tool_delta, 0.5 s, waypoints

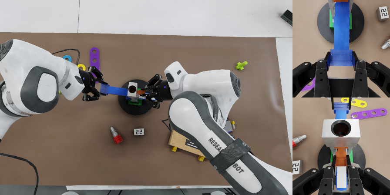R 3 603 116, -67 74 7, 11 1 99, 21. L -172 623 136, 43 90 -5, -12 0 -99, 47. Camera 765, 2 99 16, 100 -2 0

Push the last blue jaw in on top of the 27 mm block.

R500500500500500500479 L516498510502499498460
